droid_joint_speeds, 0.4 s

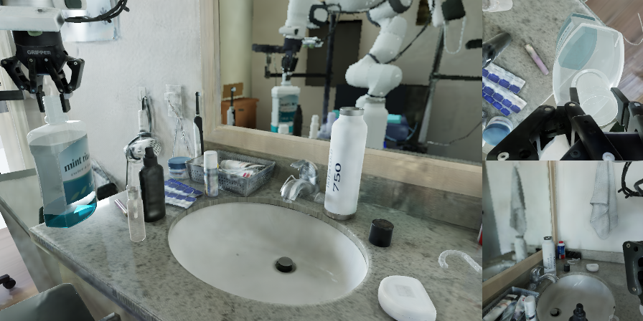R joints 26 -33 24 -142 16 117 -13, 244 342 265, 7 11 -99, -80 60 2, 38. Camera 85 -356 363, 65 68 -33, 72 -69 0

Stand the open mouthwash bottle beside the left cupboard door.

[0.00, 0.02, 0.01, -0.06, 0.01, 0.07, 0.00, 1.00]
